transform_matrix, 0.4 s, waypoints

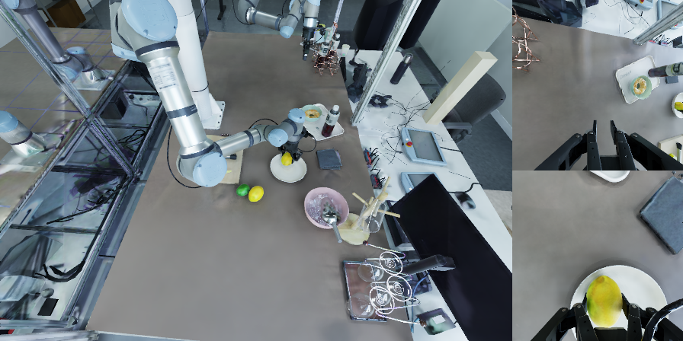R 549 -371 37, 0 -1 -100, 80 -59 0, 63. L 646 316 244, -1 -29 -96, -1 -96 29, 30. Camera 411 -1134 1001, -3 57 -82, 100 6 1
right matrix: 0.594 0.804 -0.002 0.549 0.804 -0.594 -0.008 -0.371 -0.007 0.003 -1.000 0.037; gripper: 0.063
left matrix: 1.000 -0.006 -0.007 0.646 -0.008 -0.957 -0.289 0.316 -0.005 0.289 -0.957 0.244; gripper: 0.030

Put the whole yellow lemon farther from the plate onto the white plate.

right matrix: 0.593 0.806 0.001 0.550 0.806 -0.593 -0.004 -0.370 -0.003 0.004 -1.000 0.036; gripper: 0.029
left matrix: 1.000 -0.006 -0.007 0.646 -0.007 -0.957 -0.288 0.316 -0.006 0.289 -0.957 0.244
